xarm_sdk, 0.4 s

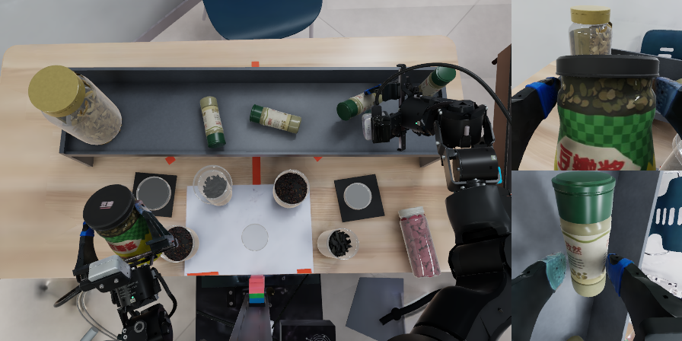R 429 -235 169, 50 49 -72, 75 17 64, 35. L 210 232 266, 95 32 3, 32 -95 3, 79. Camera 153 -7 848, 20 0 -98, -3 -100 -1
right.set_servo_cartesian([429.3, -235.0, 168.9, 138.1, -16.2, 116.7])
right.set_gripper_position(319)
left.set_servo_cartesian([209.8, 231.6, 266.2, 41.9, -87.3, 156.9])
left.set_gripper_position(713)

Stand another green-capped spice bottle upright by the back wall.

right.set_servo_cartesian([432.2, -245.1, 179.5, 131.8, -24.1, 109.5])
right.set_gripper_position(176)
left.set_servo_cartesian([245.8, 197.8, 287.2, 9.3, -81.2, 185.0])
left.set_gripper_position(588)
